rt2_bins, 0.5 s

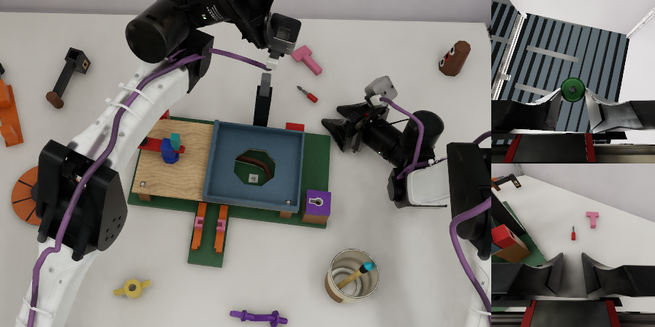R 514 -195 18, 73 67 -13, 67 -74 -3, 42. L 426 -42 491, -21 -80 56, 97 -26 -1, 52. Camera -12 22 863, 44 -4 -90, -1 -100 4

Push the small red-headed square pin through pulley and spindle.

0 129 128 128 128 128 128 142 128 128 128 128 128 128 226
